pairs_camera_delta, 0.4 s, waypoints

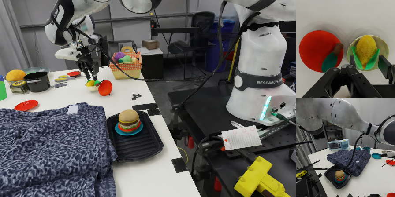R -283 -104 966, 15 80 58, -86 -19 48, 44. Camera 416, -5 -88 -46

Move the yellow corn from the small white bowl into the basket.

position x=+0 y=+23 z=+19 rotation rx=+0.4 ry=-1.5 rz=+0.2 grip=+1
